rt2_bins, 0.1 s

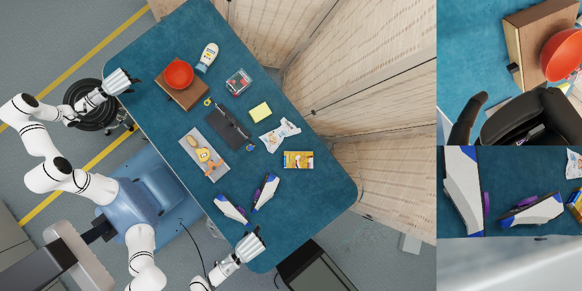R 343 -398 188, 39 38 -84, 90 2 43, 53, tips -31 67 138, -36 135 137, -29 80 72, -46 83 66, -64 89 60. L 342 417 178, 41 -46 -79, 87 -5 48, 51, tips 35 68 137, 39 134 135, 32 81 71, 49 85 65, 65 90 57. Camera 438 -59 1235, 2 3 -100, 78 -63 -1

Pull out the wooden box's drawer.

0 129 135 126 127 132 128 131 128 128 128 128 128 128 128 128 128 128 128 128 128 128 128 129 127 126 134 129 124 141 128 128 128 128 128 128 128 128 128 128 128 128 128 128 128
